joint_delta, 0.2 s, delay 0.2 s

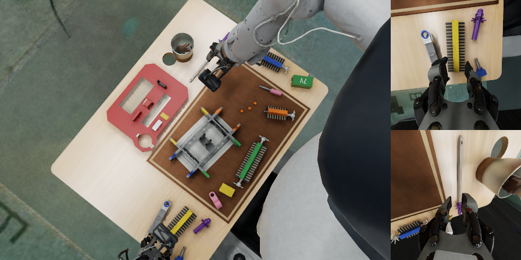R joints 2 -77 -83 -74 -13 12 3, 428 -280 53, 36 3 -93, 93 -2 36, 22. L joints 16 -43 61 -77 58 -5 28, 200 283 55, -5 -57 -82, -100 9 0, 36. Camera 224 105 1109, 10 -14 -98, -80 -60 0

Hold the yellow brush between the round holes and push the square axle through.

R489508493522491503487499 L500500500500500500500501
